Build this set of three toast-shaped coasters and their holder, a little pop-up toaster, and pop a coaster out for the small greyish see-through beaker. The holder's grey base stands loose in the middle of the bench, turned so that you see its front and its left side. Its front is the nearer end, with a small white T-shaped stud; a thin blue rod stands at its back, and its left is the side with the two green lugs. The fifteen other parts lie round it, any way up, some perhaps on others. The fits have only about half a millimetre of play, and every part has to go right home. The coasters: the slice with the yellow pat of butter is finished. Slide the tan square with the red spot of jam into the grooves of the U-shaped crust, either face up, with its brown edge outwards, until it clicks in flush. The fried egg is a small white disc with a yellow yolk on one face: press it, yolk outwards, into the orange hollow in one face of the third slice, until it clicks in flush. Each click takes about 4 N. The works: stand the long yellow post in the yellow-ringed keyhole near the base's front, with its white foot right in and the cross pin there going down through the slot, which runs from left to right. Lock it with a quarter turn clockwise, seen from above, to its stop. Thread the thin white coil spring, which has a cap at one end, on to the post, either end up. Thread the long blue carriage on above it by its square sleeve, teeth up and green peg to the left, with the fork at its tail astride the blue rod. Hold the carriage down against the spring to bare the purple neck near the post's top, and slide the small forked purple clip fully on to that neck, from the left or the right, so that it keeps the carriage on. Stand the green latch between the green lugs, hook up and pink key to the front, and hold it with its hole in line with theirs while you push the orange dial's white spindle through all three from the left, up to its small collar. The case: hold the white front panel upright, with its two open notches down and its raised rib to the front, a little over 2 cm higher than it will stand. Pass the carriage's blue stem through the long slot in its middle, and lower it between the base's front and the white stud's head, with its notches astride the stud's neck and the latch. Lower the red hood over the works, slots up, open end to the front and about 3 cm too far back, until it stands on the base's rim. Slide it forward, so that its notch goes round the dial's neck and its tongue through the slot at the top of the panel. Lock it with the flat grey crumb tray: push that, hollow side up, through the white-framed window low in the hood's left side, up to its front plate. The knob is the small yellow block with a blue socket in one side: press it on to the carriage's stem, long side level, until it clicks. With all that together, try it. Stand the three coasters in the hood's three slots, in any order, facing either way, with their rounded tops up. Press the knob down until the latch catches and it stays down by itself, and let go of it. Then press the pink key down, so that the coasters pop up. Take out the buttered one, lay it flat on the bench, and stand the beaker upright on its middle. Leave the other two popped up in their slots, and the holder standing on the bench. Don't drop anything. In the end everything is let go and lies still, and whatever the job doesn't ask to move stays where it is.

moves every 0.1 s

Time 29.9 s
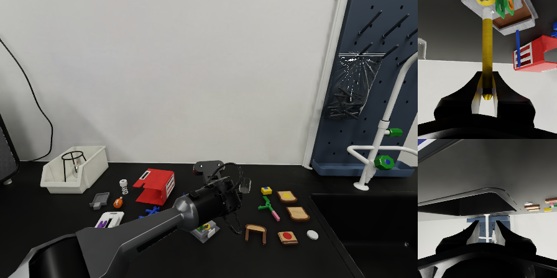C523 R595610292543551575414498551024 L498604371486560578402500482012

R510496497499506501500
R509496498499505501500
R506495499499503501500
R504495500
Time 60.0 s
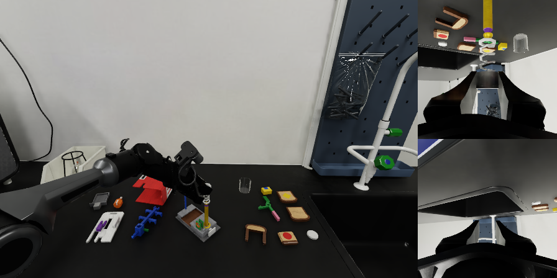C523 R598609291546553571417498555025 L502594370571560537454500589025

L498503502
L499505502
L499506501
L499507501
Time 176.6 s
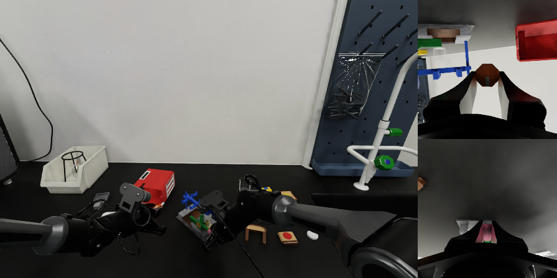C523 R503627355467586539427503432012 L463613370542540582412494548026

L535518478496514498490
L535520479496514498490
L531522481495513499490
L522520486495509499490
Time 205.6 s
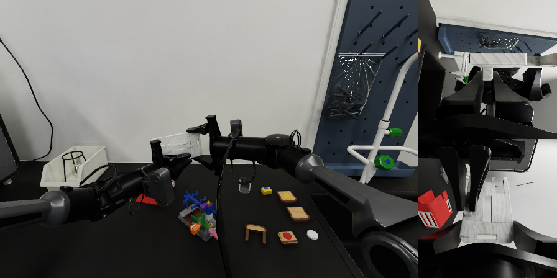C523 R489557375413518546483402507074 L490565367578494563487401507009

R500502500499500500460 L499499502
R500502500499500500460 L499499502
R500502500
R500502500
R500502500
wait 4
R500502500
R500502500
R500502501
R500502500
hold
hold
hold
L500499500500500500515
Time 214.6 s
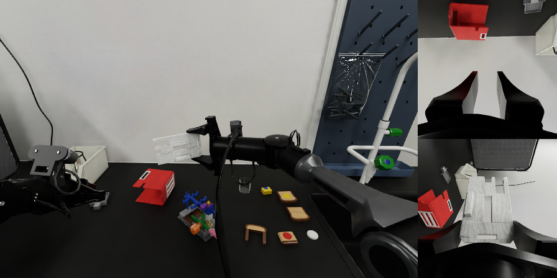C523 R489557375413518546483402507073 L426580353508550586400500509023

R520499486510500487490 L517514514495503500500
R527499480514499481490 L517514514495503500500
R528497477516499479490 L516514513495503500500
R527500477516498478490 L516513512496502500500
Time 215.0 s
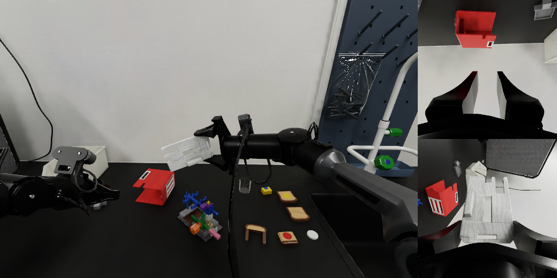C523 R496556369417528548466406494073 L431586359510554583401501512023

R525503478515498478490 L517513512496502500500
R524507481515498478490 L517513512496502500500
R524509484514499478490 L517512512496502500500
R523512487514499478490 L516511511496502500500
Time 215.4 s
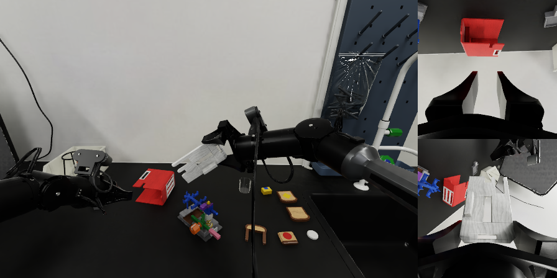C523 R502555360422539549446419477073 L436592364512558580401501514023

R522514489514498478490 L516511511497502500500
R519517491513497478490 L516511511497502500500
R518519493513497477490 L516510510497502500500
R516523496512497477490 L516508511497502500500
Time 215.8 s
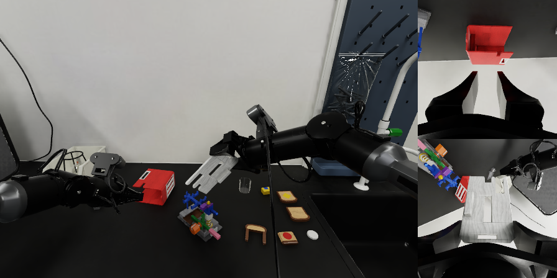C523 R508558354429550550431438463073 L441598370513562578401501516023

R514525499511496477490 L516507511
R511529502510495477490 L516507510498501501500
R508532504510494476490 L516508509498501501500
R506535507509493476490 L516507510498501501500
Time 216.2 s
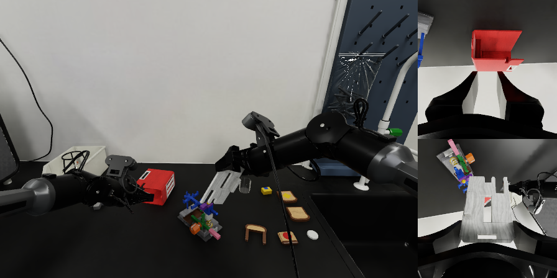C523 R511565351438561550422461451073 L446603375514564576401501517023

R504538510508493476490 L515506510
R502543515507492476490 L515505510498501500500
R499546519506492477490 L514503508
R499535519505495483490 L510498504
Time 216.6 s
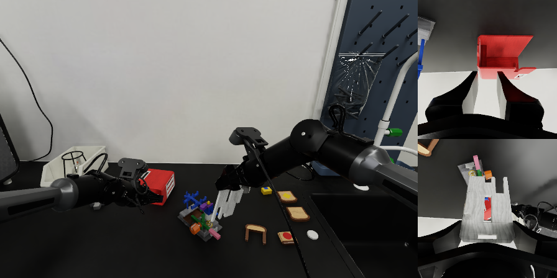C523 R511576351448572546421482441073 L450609380514566574402501518023

R498530519505496487490 L509496502
R497527518505496488490 L508495502
R498526519505496489490 L508494502
R498523517504497491490 L506492500
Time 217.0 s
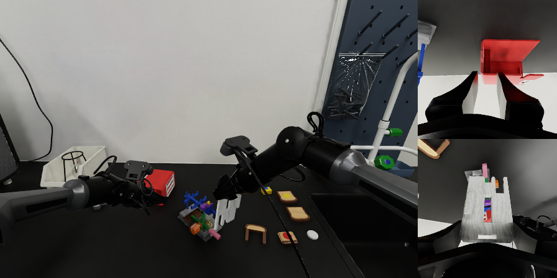C523 R510583353454577544424491436073 L453613383514566573402501518023

R498520516504498492490 L506490500500501500500
R498517515504498493490 L506489500
R499516515504498493490 L506488500
R499516514504498494490 L505489498
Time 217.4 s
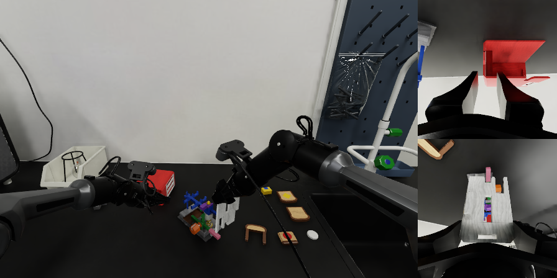C523 R509587355456579543426495433073 L454614385515566573402501519023

R499515514504499494490 L505489497
R499515514504499494490 L506489497
R499513513504499494490 L505487497
R499511512504500495490 L503485496
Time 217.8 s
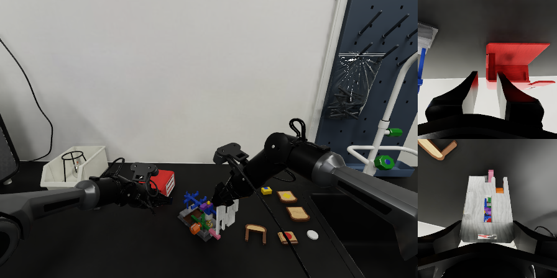C523 R509589356458580542427497432073 L455616386515567573402501519023

R500508511504500497490 L501484495
R501507510504500497490 L501483494
R501506510504501498490 L501483494
R501506510504501498490 L501483494
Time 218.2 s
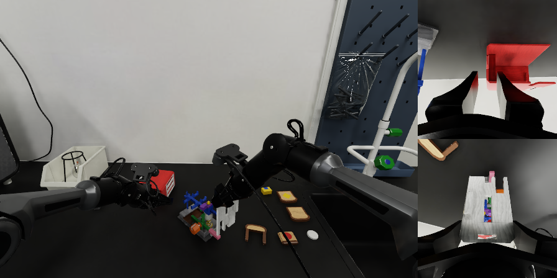C523 R509590356459581542428499431073 L456616385515567572402501519023

R500505510504501498490 L501484495
R500504507503501499490 L500486497
R500503504 L500493498
L499498499
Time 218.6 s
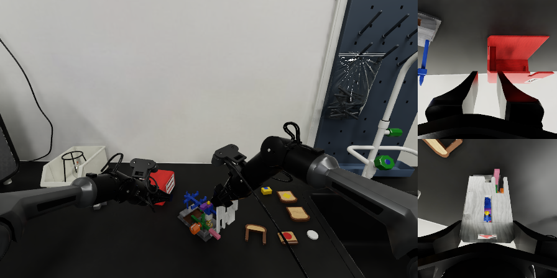C523 R509591358460580545427502432073 L456612385515566573402501519023

hold
hold
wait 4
R498503502501499500490
R496506504502499501490
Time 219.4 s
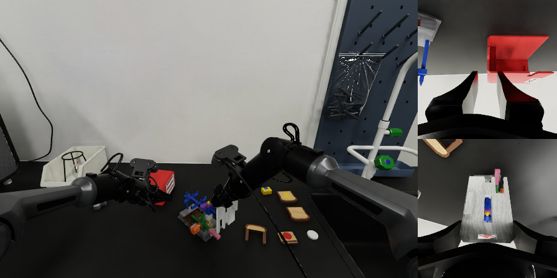C523 R509592358460580545427503432073 L456612385515566573402501519023

R496505504
R495507504502499502490
R494506504
R494506504
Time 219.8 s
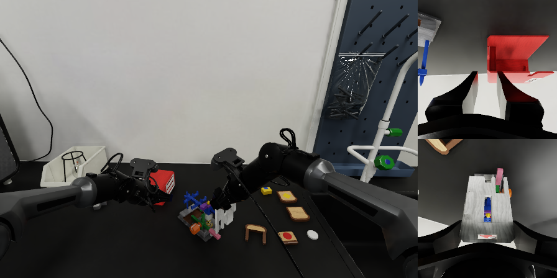C523 R508594360459579547428504431073 L456612385515566573402501519023

R494505504502500502490
R494505504502499503490
R494505504502499503490
R495503503
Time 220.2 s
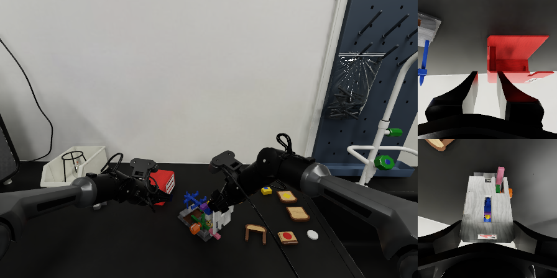C523 R506596361458577548429505430073 L456612385515566573402501519023

R497501502
R498499501
R498499500
R498499500
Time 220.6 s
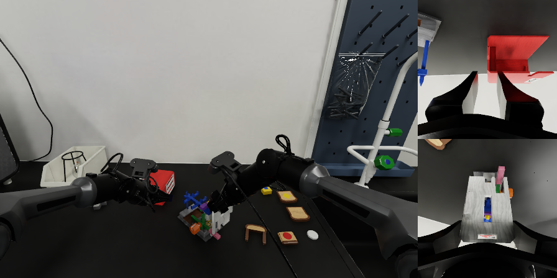C523 R506597361457577548429504430073 L456612385515566573402501519023

hold
hold
R500502500
R500504501
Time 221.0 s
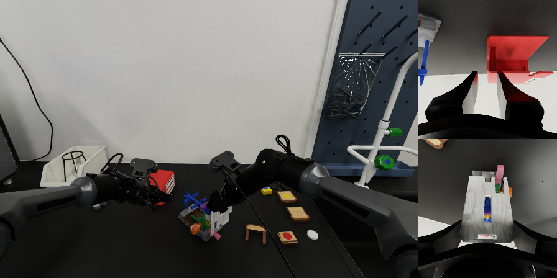C523 R506597361457576548429504430073 L456612385515566573402501519023

R501504500
R501503500
hold
hold
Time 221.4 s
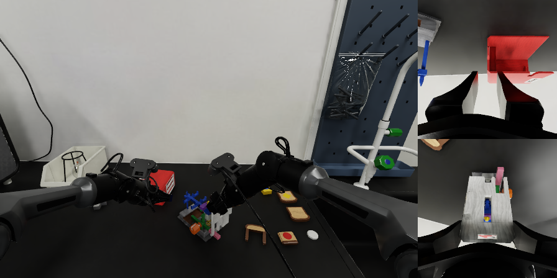C523 R506598361457576548429504430073 L456612385515566573402501519023

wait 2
R501501501
R502502501500501501490
R502503501
R502504501
R502503501
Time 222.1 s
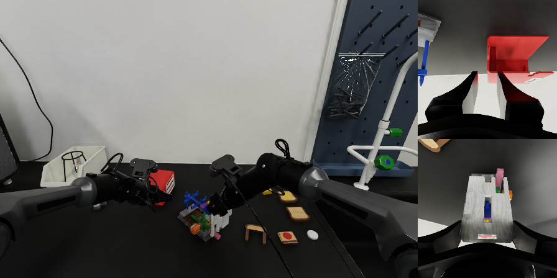C523 R506599361456576548428503430073 L456612385515566573402501519023

R502503501
R501503502
R499503502
R498504502
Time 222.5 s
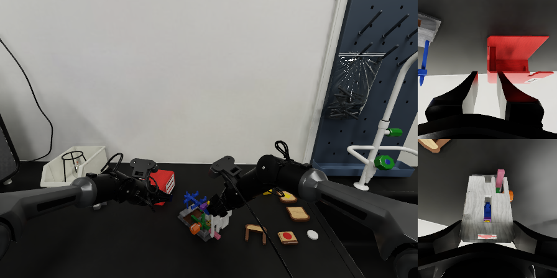C523 R506600362456576548428503431073 L456612385515566573402501519023

R498504503
R497503503
R496502503
R495499503
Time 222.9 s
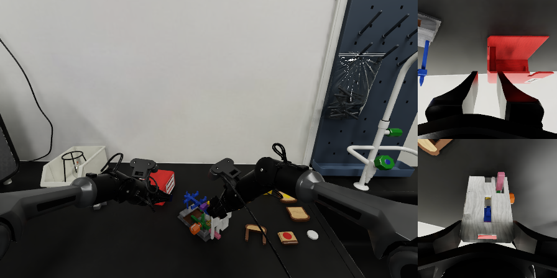C523 R505602362457577548428503431073 L456612385515566573402501519023

R494496504
R494495504
R494495504
R495495504
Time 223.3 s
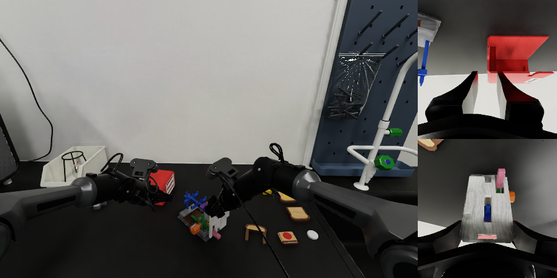C523 R504602363456576548428503430073 L456612385515566573402501519023

R495496504
R495496504
R495496503
R496496502
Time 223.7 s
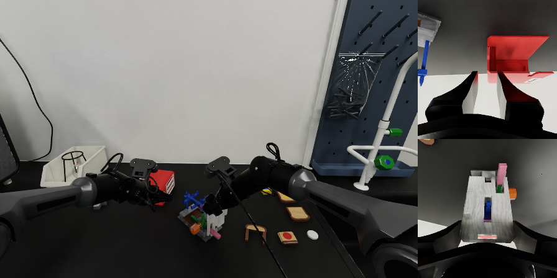C523 R503602365456576549428503431073 L456612385515566573402501519023

R498497500
R499497499
R499497498
R499496498
R499496498
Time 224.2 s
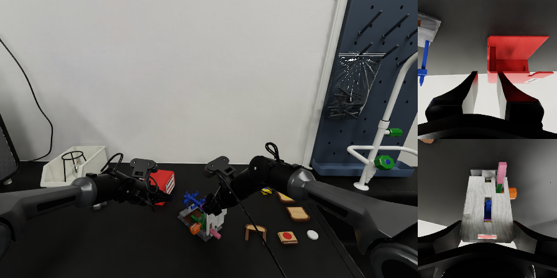C523 R502602365456576549428503431073 L456612385515566573402501519023

R499497499
R500498499
R500499500
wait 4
R498499501
